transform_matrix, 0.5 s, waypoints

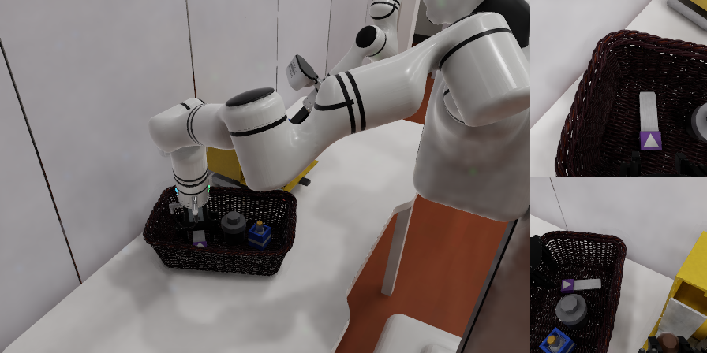R 405 -7 146, 53 37 -76, 57 -82 -1, 21. L 429 242 73, 18 -21 -96, -77 -63 0, 44. Camera -50 783 731, 42 -70 -58, -86 -51 0
right matrix: 0.630 0.571 0.527 0.405 0.433 -0.821 0.372 -0.007 0.645 -0.006 -0.764 0.146; gripper: 0.021
left matrix: 0.607 -0.775 0.176 0.429 -0.745 -0.633 -0.213 0.242 0.277 -0.002 -0.961 0.073; gripper: 0.044

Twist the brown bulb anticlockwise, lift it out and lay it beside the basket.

right matrix: 0.437 0.821 0.367 0.406 0.624 -0.571 0.534 -0.009 0.648 -0.004 -0.762 0.146; gripper: 0.000
left matrix: 0.608 -0.774 0.177 0.429 -0.745 -0.634 -0.208 0.243 0.273 -0.005 -0.962 0.073; gripper: 0.045
